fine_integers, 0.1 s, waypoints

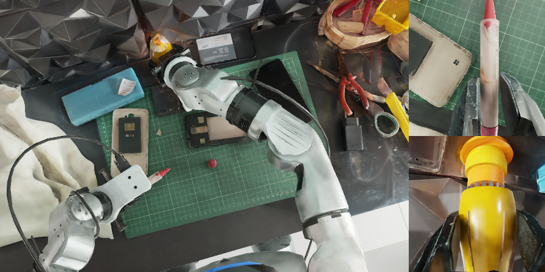R 451 6 63, 69 22 -69, -31 95 -1, 44. L 208 124 40, 15 -47 -87, -95 -30 0, 15. Camera 145 5 822, 16 -5 -99, -27 -96 0
45092,583,6342,-3746,23077,1458,4363,20793,12420,4030,22374,-16404,5965,1489

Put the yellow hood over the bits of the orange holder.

44953,401,5800,-3740,23122,1468,3725,20807,12362,4023,22256,-16387,5997,0
